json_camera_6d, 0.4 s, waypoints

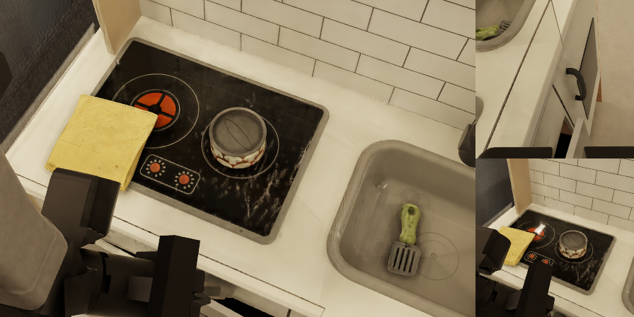R -42 153 646, 80 25 54, -13 96 -25, 0. Camera 675, 0 -47 -88
{"arm": {"position": [-0.042, 0.153, 0.646], "rotation": [0.579, -0.128, -0.805, -0.133, 0.960, -0.248], "gripper": 0.000}}

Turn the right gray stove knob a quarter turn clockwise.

{"arm": {"position": [-0.041, 0.153, 0.650], "rotation": [0.602, -0.125, -0.789, -0.126, 0.961, -0.248], "gripper": 0.000}}
